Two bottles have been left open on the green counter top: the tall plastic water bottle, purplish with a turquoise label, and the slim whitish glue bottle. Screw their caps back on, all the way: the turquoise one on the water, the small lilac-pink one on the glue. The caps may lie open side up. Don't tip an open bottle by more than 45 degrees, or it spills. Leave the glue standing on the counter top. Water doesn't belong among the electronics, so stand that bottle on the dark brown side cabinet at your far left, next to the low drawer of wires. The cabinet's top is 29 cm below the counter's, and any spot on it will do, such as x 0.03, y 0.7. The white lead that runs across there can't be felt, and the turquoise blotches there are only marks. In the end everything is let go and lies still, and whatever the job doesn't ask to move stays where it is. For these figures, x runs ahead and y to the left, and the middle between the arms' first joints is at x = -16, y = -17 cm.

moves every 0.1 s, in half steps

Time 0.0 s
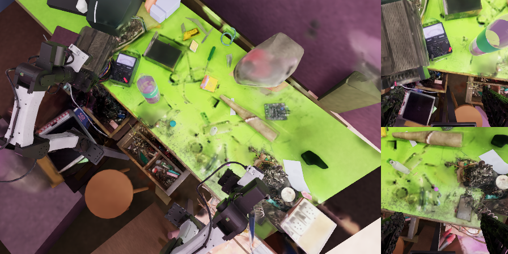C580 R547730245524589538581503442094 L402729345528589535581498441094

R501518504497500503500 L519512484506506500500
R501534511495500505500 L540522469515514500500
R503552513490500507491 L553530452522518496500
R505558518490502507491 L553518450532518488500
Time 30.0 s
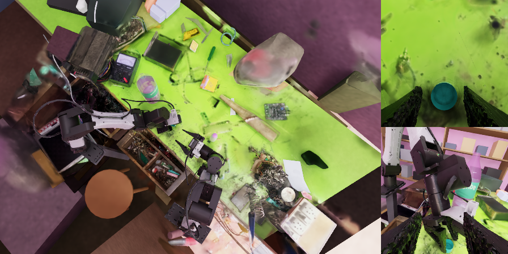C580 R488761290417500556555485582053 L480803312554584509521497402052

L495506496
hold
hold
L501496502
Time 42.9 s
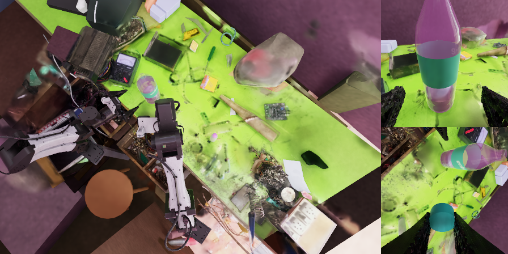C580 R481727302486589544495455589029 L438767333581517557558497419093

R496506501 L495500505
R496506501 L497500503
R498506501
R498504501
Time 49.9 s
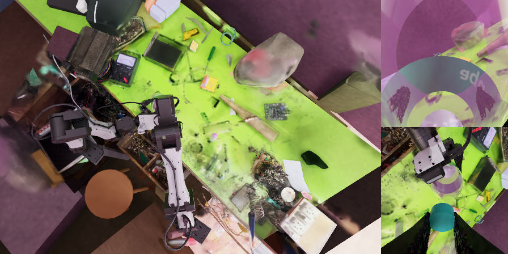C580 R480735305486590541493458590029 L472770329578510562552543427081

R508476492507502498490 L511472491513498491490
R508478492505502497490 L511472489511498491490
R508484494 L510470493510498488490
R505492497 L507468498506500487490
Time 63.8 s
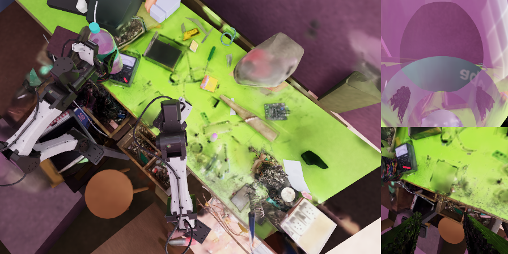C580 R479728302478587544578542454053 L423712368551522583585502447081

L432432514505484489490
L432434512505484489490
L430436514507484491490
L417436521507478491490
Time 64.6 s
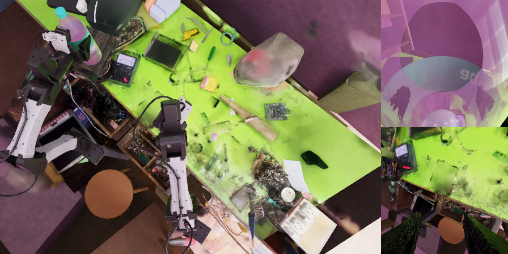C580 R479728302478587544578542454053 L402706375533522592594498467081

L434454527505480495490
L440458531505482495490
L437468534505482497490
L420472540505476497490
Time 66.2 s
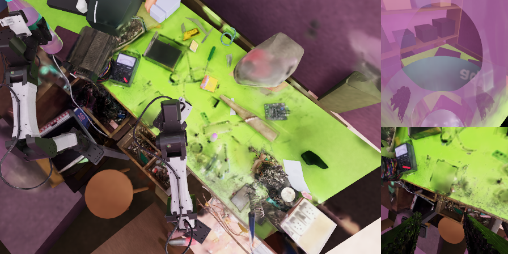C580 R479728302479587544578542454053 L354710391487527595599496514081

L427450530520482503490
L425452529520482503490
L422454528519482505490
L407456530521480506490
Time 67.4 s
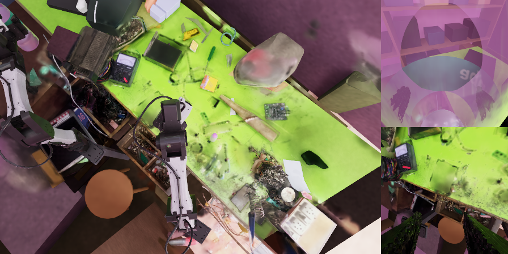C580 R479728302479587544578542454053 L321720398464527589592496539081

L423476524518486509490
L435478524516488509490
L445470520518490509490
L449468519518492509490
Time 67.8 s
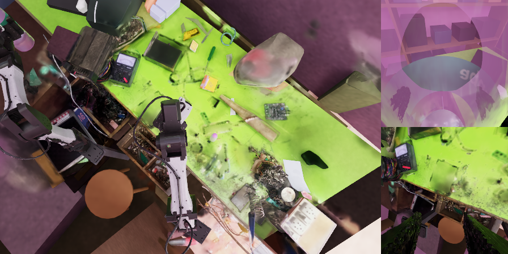C580 R479728302479587544578542454053 L313724400460527587590496543081

L452472518518492509490
L456474517516492509490
L460474516516494509490
L465476513514494508490
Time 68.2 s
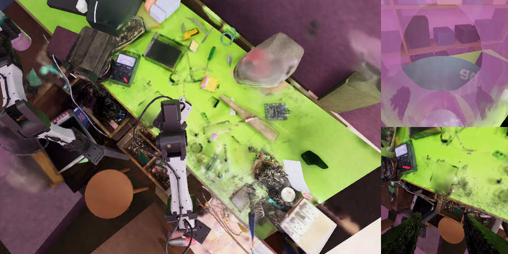C580 R479728302479587544578542454053 L309726401457525587589496545081

L465478513512494508490
L466480511512494508490
L465484513510494507490
L468482512510494507490
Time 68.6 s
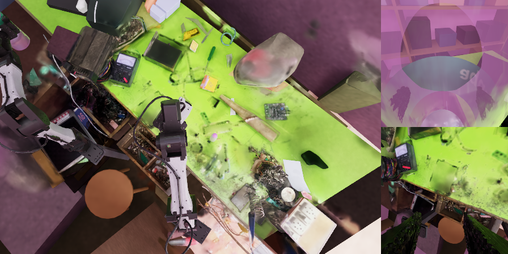C580 R479728302479587544578542454053 L307726401456524587589496546081

L473480509510496507490
L477474508510496507490
L479470509510496507490
L479472507510496507490
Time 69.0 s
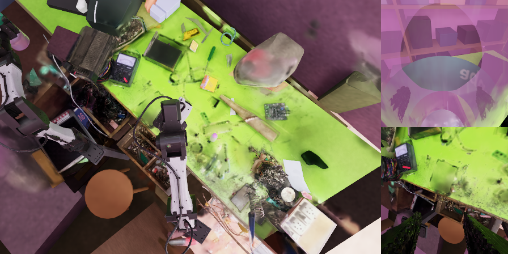C580 R479728302478587544578542454053 L306727402456525586588496547081

L479472507510496507490
L483472508510498507490
L488474505509498507490
L495474505507500504490
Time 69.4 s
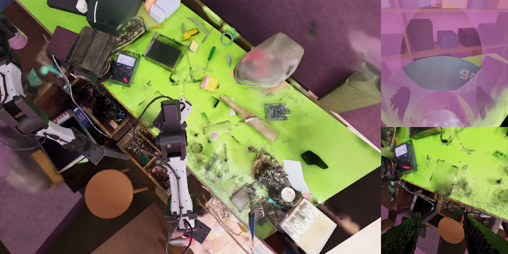C580 R479728302478587544578542454053 L304726403454521586588496547081

L499476502505500504490
L499486502
hold
L501506498
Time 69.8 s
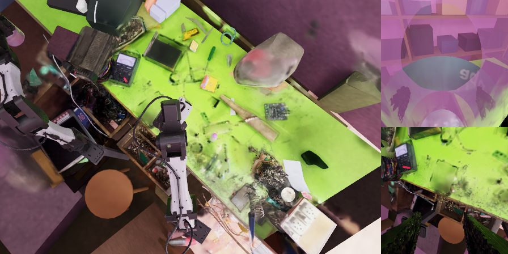C580 R479728302478587544578542454053 L303723403454518587588496547081

L501508498
L501508498
L501508498
L501508498
L501508498
L501508498
L501508498
L501508498
L501506498
L501508498
L501506498
L501506498
L500508500
L500506500
L502504501
hold
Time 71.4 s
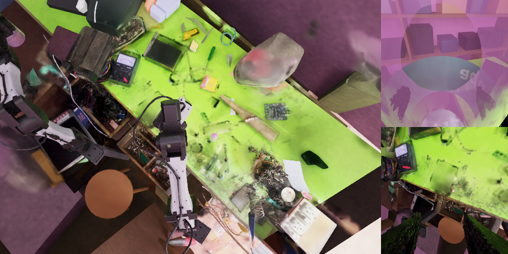C580 R479728302478587544578542454053 L303723403454519587588496547081

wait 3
L489518503500498500490
L476534506
L460558510500494500490
L446576514500492500490
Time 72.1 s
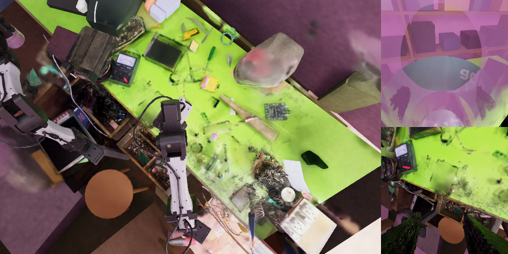C580 R479728302478587544578542454053 L300728403452521586587496549081

L459560513502494501490
L466556518505496504490
L468546518509496505490
L463550521512496508490
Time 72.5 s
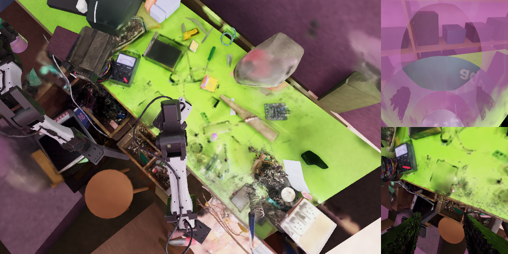C580 R479728302478587544578542454053 L295740405451524584586496551081

L469544516510496507490
L472556513509496505490
L473556513509496507490
L471562515510496507490
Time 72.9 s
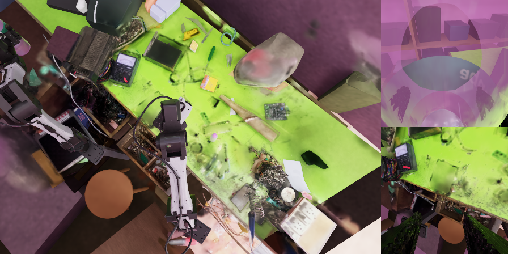C580 R479728302478587544578542454053 L291752407450524583585496553081

L476550512509496507490
L475558508509496507490
L478556506510496507490
L474564505510496507490
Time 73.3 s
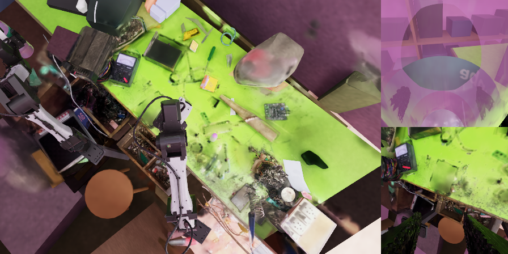C580 R479728302478587544578542454053 L287763409449524582584496554081

L479554502509496505490
L482560499509496505490
L484558500509498507490
L481566501510498507490
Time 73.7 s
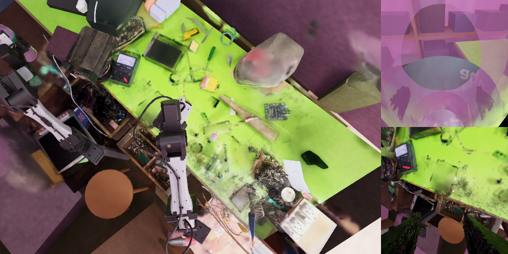C580 R479728302478587544578542454053 L285775409447524582583496555081

L486556498509498507490
L487562496507498504490
L488560497509498507490
L486566498510498507490
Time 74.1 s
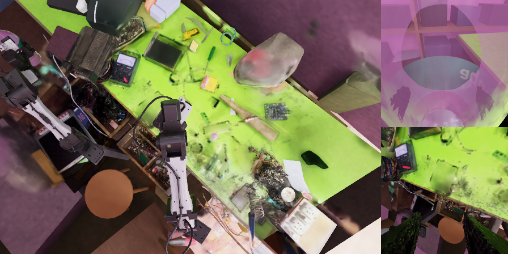C580 R479728302478587544578542454053 L283788409446524581583496556081

L488556499509498507490
L488556499509498505490
L484548504510498507490
L481550509514498510490
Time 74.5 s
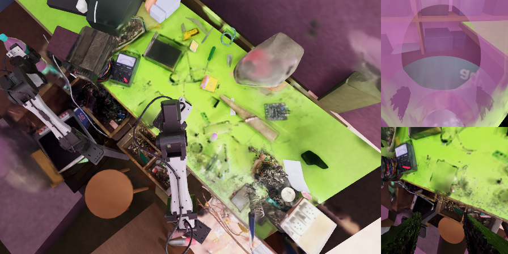C580 R479728302478587544578542454053 L282802408446527580582496557081

L481536509514498510490
L483540508512498508490
L483540510512498508490
L479544515514498510490
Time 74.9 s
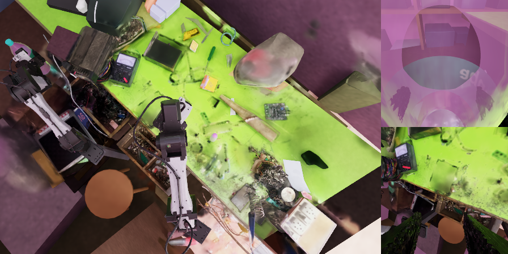C580 R479728302478587544578542454053 L280814408446526580582496557081

L482536512512498508490
L488548505510498507490
L489552501510498507490
L487558503510498507490
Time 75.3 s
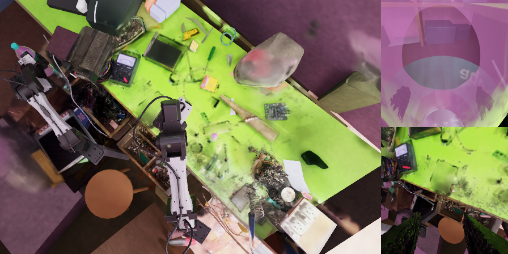C580 R479728302478587544578542454053 L279825409445525580582496557081

L490542499509498507490
L492542498509498507490
L494532500510500507490
L491530502512500508490
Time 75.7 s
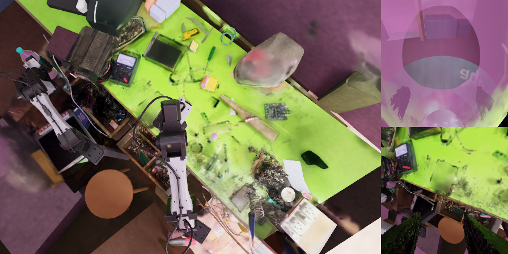C580 R479728302478587544578542454053 L279835409445526579581496558081

L494524498510500507490
L497522497509500507490
L496516499509500507490
L497510503509500507490
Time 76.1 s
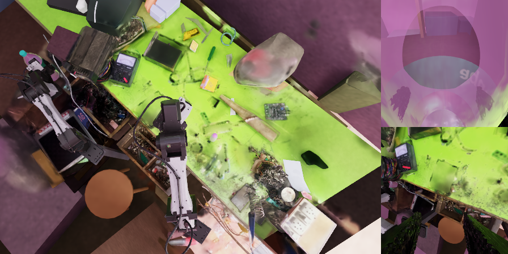C580 R479728302478587544578542454053 L279841408445526579581496558081

L498508501509500507490
L498508499509500507490
L500508500509500507490
L500510500509500505490
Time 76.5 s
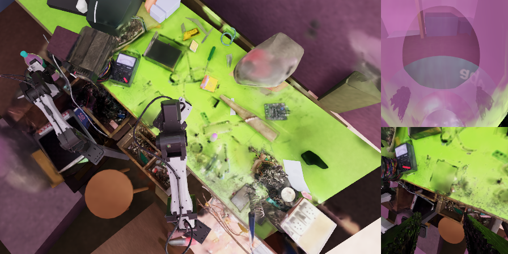C580 R479728302478587544578542454053 L278843409444523580581496558081

L501516498505500504490
L503516497
L504516495
L506516493
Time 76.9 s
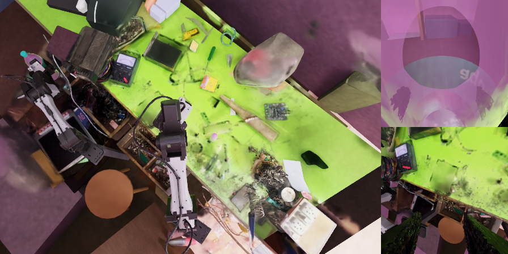C580 R479728302478587544578542454053 L278843409444522580581496558081

L506516493
L506516493
L506516493
L506514493
L504514495
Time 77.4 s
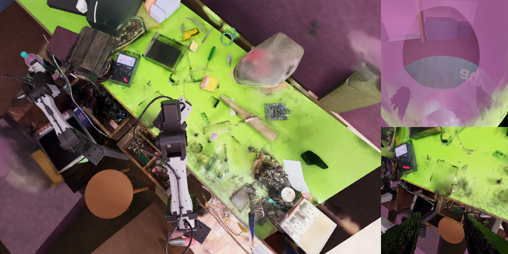C580 R479728302478587544578542454053 L278843409444519580581496558081

L503514497
L503514497
L503514497
L503514497
L503514497
L503514497
L501514496
L503514497
L501512496
L501512496
L503512497
L501512496
L501512496
L503512497
L503512497
L503512497
L501512496
L503512497
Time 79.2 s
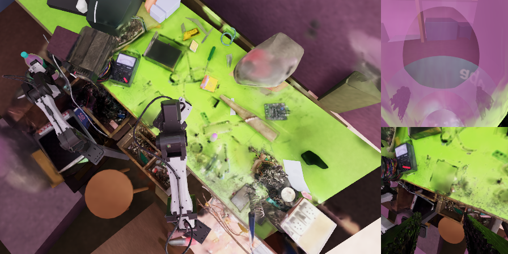C580 R479728302478587544578542454053 L278843409444519580581496558081

L501512496499500498514
L501512496499500498514
L501510496499500498512
hold
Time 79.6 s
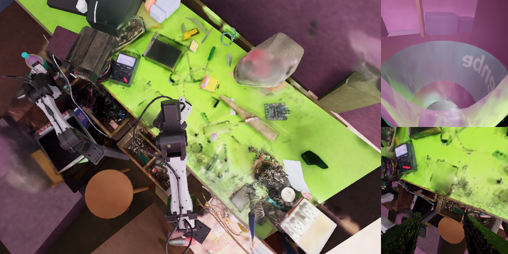C580 R479728302478587544578542454053 L279847407444523580581496558093

L496478507
L495472509505500504500
L502464499502500501500
L509456490498500499500
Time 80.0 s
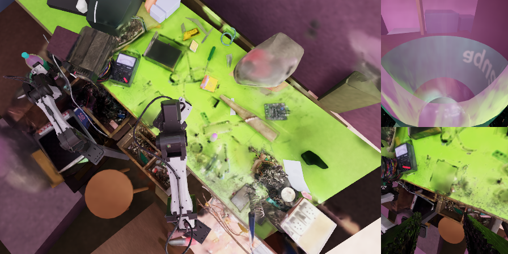C580 R479728302478587544578542454053 L279848407444524579581496558093

L519438476495500496500
L517402478497500497500
L501390498
L497388503507500504500
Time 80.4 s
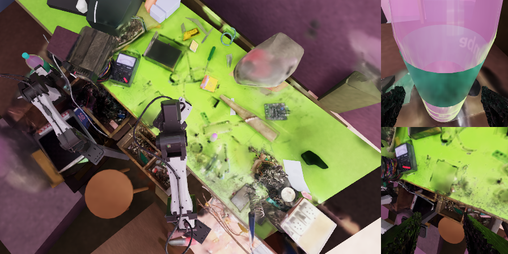C580 R479728302478587544578542454053 L285847399446535577581496559093

L501408498503500503500
L511428482496500499500
L504436493
L500434500501500502500
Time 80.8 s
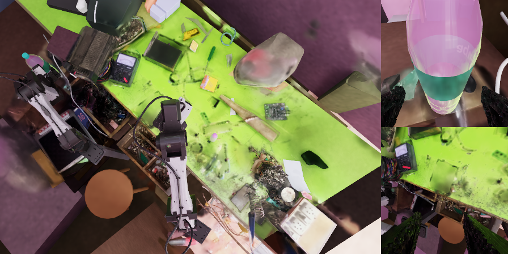C580 R479728302478587544578542454053 L288841396447538576581496559093

L498436501
L501440498501500502500
L500438500
L498438501503500503500
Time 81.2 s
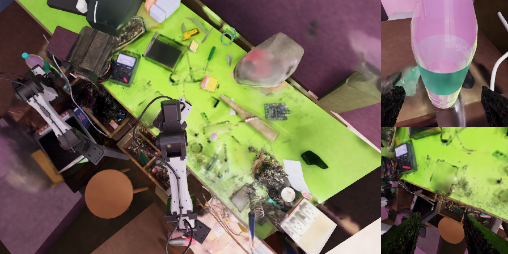C580 R479728302478587544578542454053 L289839394448541575581496559093

L498436501503500503500
L498438501
L497442503503500503500
L494446507505500504500
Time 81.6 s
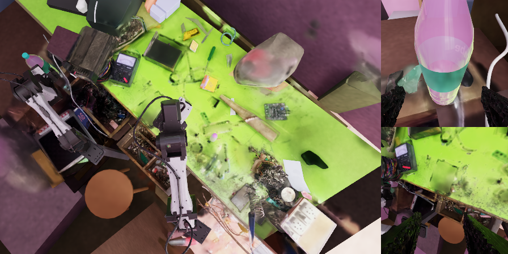C580 R479728302478587544578542454053 L290837392448543574581496559093

L492452508505500505500
L491452510507500506500
L491452510507500506500
L491452510507500506500
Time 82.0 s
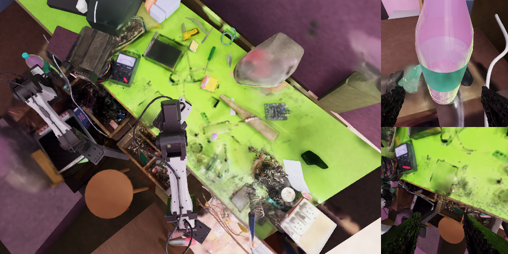C580 R479728302478587544578542454053 L290835392448543574581496559093

L490456512507500506500
L493468509505500504500
L497488503
hold
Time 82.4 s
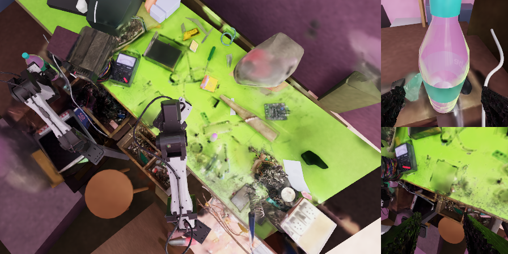C580 R479728302478587544578542454053 L289830394447540575581496559093

L503506497
L502506499
L502504499
hold
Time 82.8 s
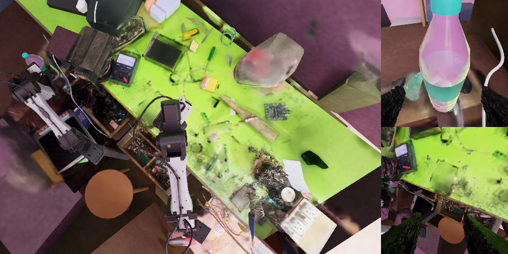C580 R479728302478587544578542454053 L289830393447540575581496559093

hold
hold
hold
hold
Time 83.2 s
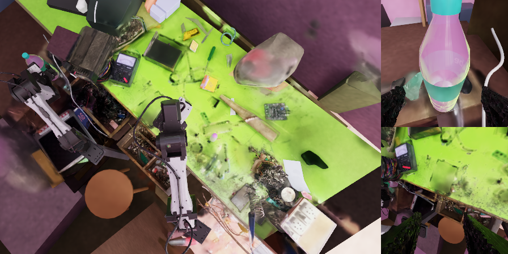C580 R479728302478587544578542454053 L289830393447540575581496559093

hold
hold
hold
hold
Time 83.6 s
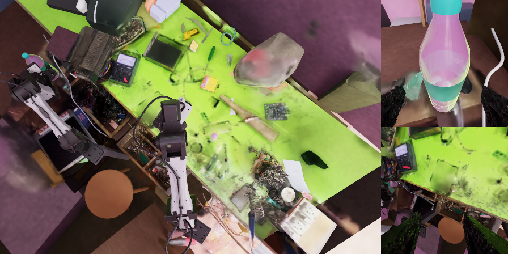C580 R479728302478587544578542454053 L289830393447540575581496559093

hold
hold
hold
hold
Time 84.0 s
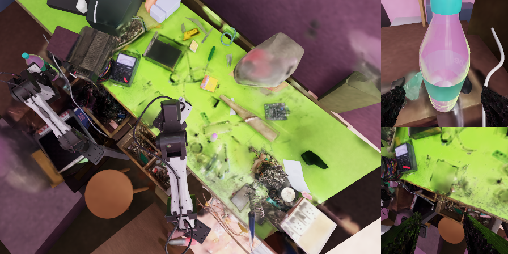C580 R479728302478587544578542454053 L289830393447540575581496559093

done
